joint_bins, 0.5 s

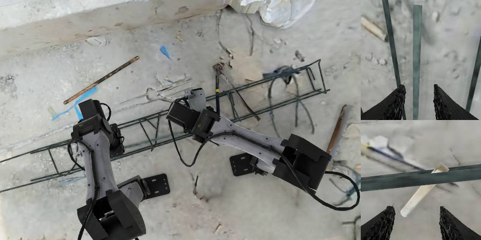R joints 50 86 46 -43 12 52, 195 -35 32, 25 -4 -97, -6 -100 2, 50. L joints 11 80 44 -63 -2 -81, 161 246 38, -18 0 -98, 98 2 -18, 33. Camera 115 39 1004, 8 -2 -100, -24 -97 0

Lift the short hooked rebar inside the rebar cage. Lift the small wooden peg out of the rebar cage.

126 134 122 141 128 125 136 128 131 119 141 128 128 86
